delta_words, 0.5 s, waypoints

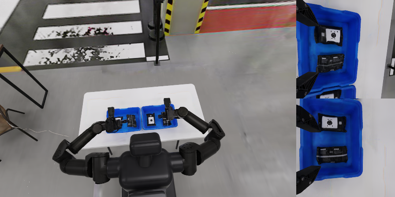R 132 1260 562, -4 95 31, 100 1 9, 83. L -259 1259 518, 9 88 46, 99 -14 9, 104. Camera 1422, -1 86 51, 100 1 0

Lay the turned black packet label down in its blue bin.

done
